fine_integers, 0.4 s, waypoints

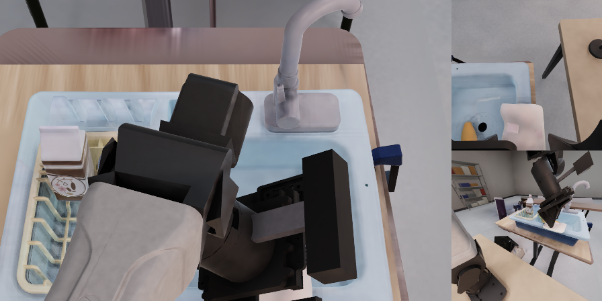R 286 -149 114, -1 -58 -81, -100 3 0, 72. Camera 98 -117 686, 51 0 -86, 0 -100 0
28643,-14895,11417,18372,-18875,5946,7247

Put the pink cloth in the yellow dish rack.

29044,-15362,9754,18386,-18892,6172,7400
